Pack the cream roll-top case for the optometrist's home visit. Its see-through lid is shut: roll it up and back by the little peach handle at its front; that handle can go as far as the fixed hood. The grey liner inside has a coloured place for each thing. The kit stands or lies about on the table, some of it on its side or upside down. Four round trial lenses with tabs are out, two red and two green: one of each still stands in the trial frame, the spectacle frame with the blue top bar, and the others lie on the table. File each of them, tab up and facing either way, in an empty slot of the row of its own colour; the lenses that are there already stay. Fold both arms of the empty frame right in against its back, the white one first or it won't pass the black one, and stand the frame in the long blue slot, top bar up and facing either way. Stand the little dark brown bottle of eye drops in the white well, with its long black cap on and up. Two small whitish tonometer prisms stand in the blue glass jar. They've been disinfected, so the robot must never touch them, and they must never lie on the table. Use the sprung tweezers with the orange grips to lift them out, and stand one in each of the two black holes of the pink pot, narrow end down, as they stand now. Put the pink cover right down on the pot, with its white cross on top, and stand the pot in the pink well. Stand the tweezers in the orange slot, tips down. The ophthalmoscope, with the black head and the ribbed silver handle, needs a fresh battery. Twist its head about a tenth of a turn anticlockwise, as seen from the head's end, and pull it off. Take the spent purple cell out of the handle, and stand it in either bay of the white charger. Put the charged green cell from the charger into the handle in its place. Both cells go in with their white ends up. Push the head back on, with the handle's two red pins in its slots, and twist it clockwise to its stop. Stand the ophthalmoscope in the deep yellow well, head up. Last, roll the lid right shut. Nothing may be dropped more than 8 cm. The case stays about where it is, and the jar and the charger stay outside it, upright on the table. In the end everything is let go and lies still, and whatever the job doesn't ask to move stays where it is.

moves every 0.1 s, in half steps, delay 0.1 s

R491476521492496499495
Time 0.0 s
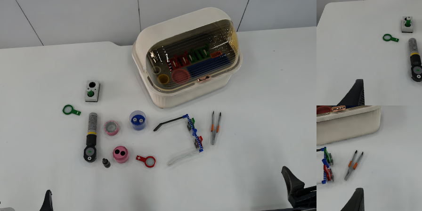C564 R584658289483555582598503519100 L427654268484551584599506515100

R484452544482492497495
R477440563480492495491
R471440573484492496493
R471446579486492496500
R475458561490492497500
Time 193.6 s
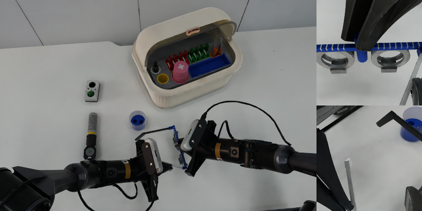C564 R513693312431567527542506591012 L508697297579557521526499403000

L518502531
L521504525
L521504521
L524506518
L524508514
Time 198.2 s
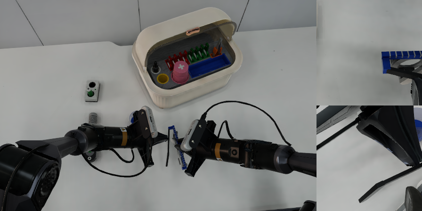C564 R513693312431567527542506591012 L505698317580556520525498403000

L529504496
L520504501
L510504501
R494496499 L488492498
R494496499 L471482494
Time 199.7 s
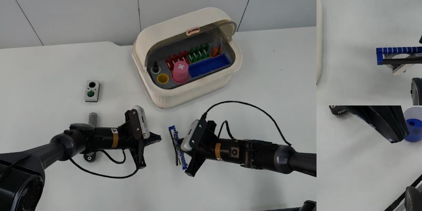C564 R513693312431567527542506591012 L499691315580557521526499403000

L497498493
L499500496
hold
hold
hold
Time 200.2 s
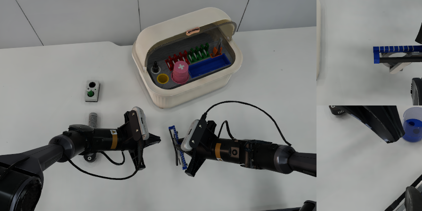C564 R513693312431567527542506591012 L499691314580557521526499403000

hold
R514480530500516498500 L508462499512488490514
R530462559500530498500 L517424496521476481511
R544432587504548499500 L501388490530456472523
R556410603507558497500 L482372483535442469518
R554398605506564499500 L439392471527432469528
R550392604504568503500 L406418462518426472520
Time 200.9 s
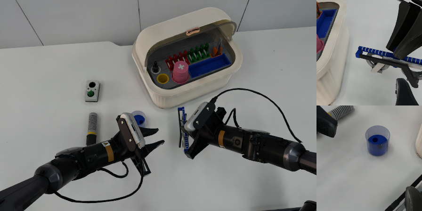C564 R518682325439565545562503579012 L498672311579537548549508413034

R555406611497574504500 L393464459505436479520
R562420620493582503500 L393496459496446485512
R569452627490584497500 L414516466489460490506
R574482632487586494500 L434524470489472494500
R580512635487586490500 L462520482492484499500
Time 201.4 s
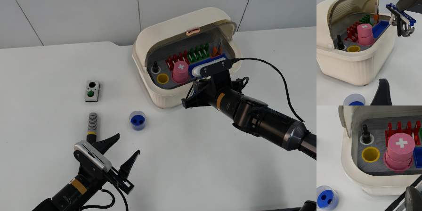C564 R526664350468565569593507537012 L479664302558524577579502439059

R582528637488584488500 L483514492494492499500
R574538630493576489500 L496508497
R567540623495568491500 L502506498
R553536594499552494500 L502506498
R542532573501540494500 L502504498
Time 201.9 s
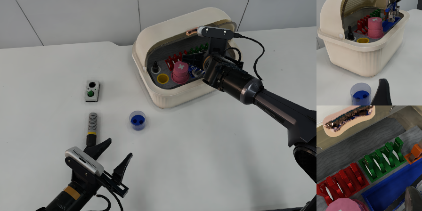C564 R536672376506571570599504487012 L475666300554525580583500444059

R533532541503526494500 L502504498
R527536522503516494500 L502504498
R523520509503510494500
R521506505503506494500
R520500505503504494500
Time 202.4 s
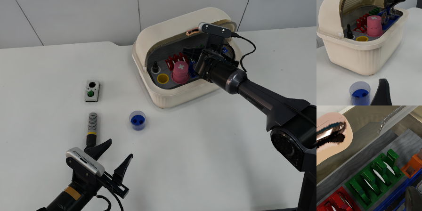C564 R539680383516571568597504474012 L475667300554526580583500444059

R518498503503504494500
R518498503503504494500
R518498503501504494500
R516500500501504494500
R514500500
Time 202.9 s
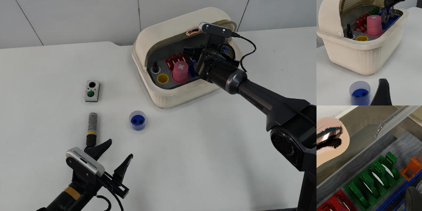C564 R540680384516570569596503474012 L475667300554526580583500444059

R508500499
R506500499
R504500499
hold
hold
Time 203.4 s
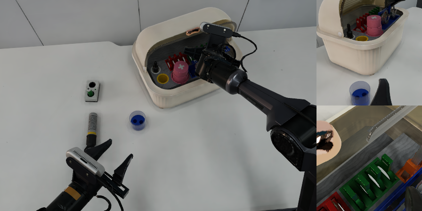C564 R541679384518570569596502473012 L475667300554526580583500444059

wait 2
R500502498
hold
R500508498498500500500
R498514500
R498518500
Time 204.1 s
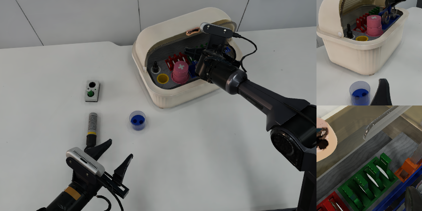C564 R541680384519570569596501472012 L475667300554526580583500444059

R498520500496498499500
R498516502
R498514502
R498516500500500502500
R496516499
